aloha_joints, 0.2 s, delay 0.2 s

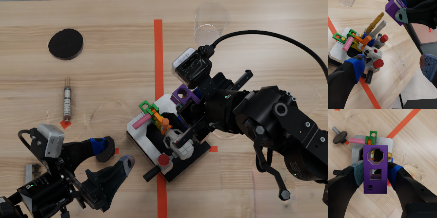R joints 47 41 -56 104 60 -6 -64, 331 -51 211, 38 43 -82, 68 -73 -6, 26. L joints 19 -15 -9 116 -67 -26 56, 249 65 224, 54 -78 -30, -52 -59 61, 69. Camera 129 -4 816, 30 -1 -95, -4 -100 0
[0.329, -0.268, -0.161, 2.017, -1.166, -0.459, 0.985, 0.73, 0.815, 0.724, -0.976, 1.808, 1.050, -0.112, -1.111, 0.27]

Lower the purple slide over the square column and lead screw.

[0.420, -0.269, -0.194, 1.961, -1.011, -0.705, 0.742, 0.74, 0.888, 0.657, -1.013, 1.744, 1.002, -0.199, -1.216, 0.00]
